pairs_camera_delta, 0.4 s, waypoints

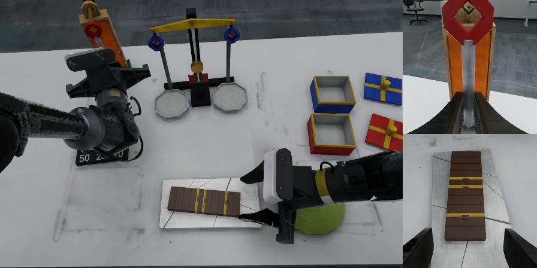R 89 118 527, -73 27 63, 14 -85 51, 66. L -202 -157 610, -27 -72 64, 96 -28 9, 10. Camera 569, -7 -52 -85

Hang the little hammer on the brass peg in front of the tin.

R: position x=+1 y=+5 z=+2 rotation rx=-0.3 ry=+0.6 rz=-1.0 grip=+1 | L: position x=-1 y=-4 z=-5 rotation rx=+0.3 ry=+0.2 rz=-0.1 grip=-10
